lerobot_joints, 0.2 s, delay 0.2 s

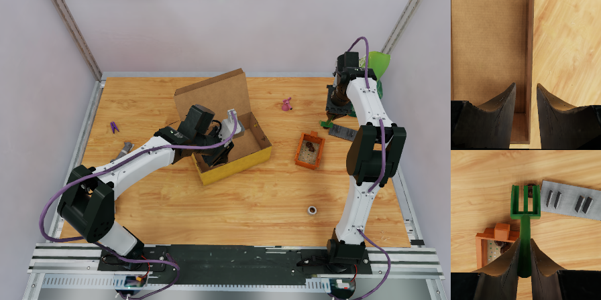R joints -4 122 111 -59 3 6, 463 -339 110, 34 -8 -94, -18 -98 2, 13. L joints -37 90 65 -26 21 20, 287 31 133, 27 -65 -71, -91 -42 5, 23. Camera -162 10 956, 50 2 -87, 1 -100 -1
{"right_j1.pos": -4.0, "right_j2.pos": 121.5, "right_j3.pos": 111.3, "right_j4.pos": -59.0, "right_j5.pos": 3.0, "right_j6.pos": 6.5, "right_grip.pos": 15, "left_j1.pos": -36.7, "left_j2.pos": 89.6, "left_j3.pos": 65.5, "left_j4.pos": -25.5, "left_j5.pos": 21.1, "left_j6.pos": 19.7, "left_grip.pos": 26}

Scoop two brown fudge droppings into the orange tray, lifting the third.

{"right_j1.pos": -4.2, "right_j2.pos": 120.8, "right_j3.pos": 110.0, "right_j4.pos": -59.6, "right_j5.pos": 1.4, "right_j6.pos": 2.8, "right_grip.pos": 0, "left_j1.pos": -36.7, "left_j2.pos": 89.6, "left_j3.pos": 65.5, "left_j4.pos": -25.5, "left_j5.pos": 21.1, "left_j6.pos": 19.7, "left_grip.pos": 27}
